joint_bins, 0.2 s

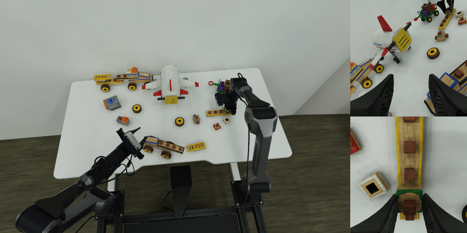R joints -1 128 -94 0 61 -92, 432 -305 39, 0 1 -100, 100 2 0, 30. L joints -29 57 -12 18 -23 20, 245 144 192, 75 -57 -35, -66 -56 -50, 45. Camera -145 19 1007, 50 -3 -87, -7 -100 -1

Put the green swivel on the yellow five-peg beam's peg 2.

127 130 131 129 126 127 0 128 128 128 128 128 128 117
